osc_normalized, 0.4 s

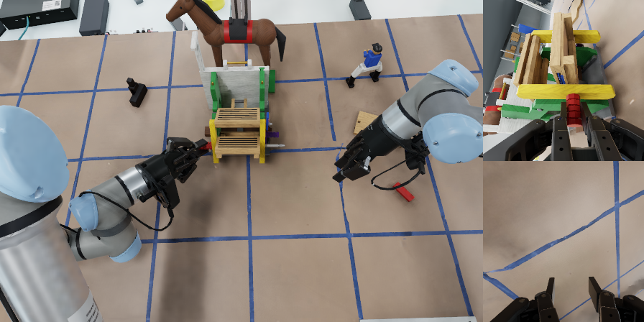R 456 -228 73, -22 50 -84, -86 30 41, 45. L 529 110 90, 61 -73 -30, -43 2 -90, 20. Camera 175 -20 791, 40 4 -91, -2 -100 -5

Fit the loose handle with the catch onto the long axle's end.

[-0.063, -0.502, 0.011, -0.677, 0.059, -0.358, -0.04, 0.000, 0.000, 0.000, 0.000, 0.000, 0.000, 1.00]
